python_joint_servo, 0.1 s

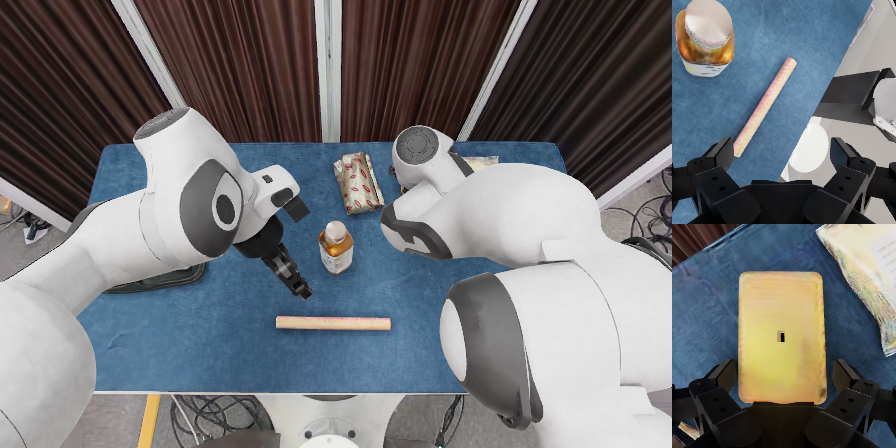R joints 12 40 -5 -109 -31 161 23, 669 -173 23, 27 -19 -94, -52 -85 2, 85. L joints 7 -10 -18 -141 -32 116 14, 377 76 230, -27 -39 -88, -72 -53 45, 85. Camera 199 -8 883, 39 3 -92, 6 -100 -1
right.servo_j([0.207, 0.703, -0.083, -1.900, -0.537, 2.807, 0.400])
right.gripper.move(0.085)
left.servo_j([0.117, -0.172, -0.322, -2.465, -0.564, 2.016, 0.240])
left.gripper.move(0.085)

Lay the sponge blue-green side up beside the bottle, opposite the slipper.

right.servo_j([0.212, 0.705, -0.094, -1.905, -0.547, 2.839, 0.405])
left.servo_j([0.121, -0.163, -0.317, -2.452, -0.605, 1.992, 0.259])
